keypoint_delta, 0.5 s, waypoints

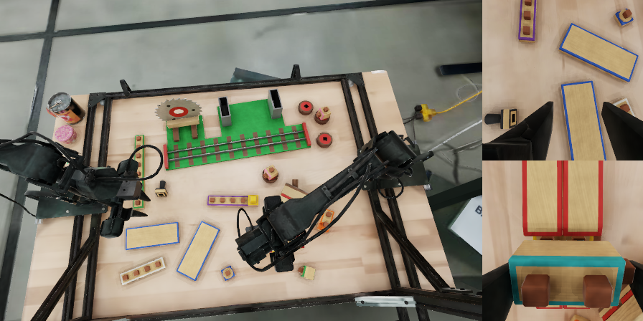R 84 796 86, 2 100 0, -13 0 99, 74. L -256 701 147, 50 85 -15, -3 -15 -99, 36. Camera 890, -2 93 36, 100 2 0

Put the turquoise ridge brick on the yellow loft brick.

R502524498495499539506500458 L501500499500500501500500501
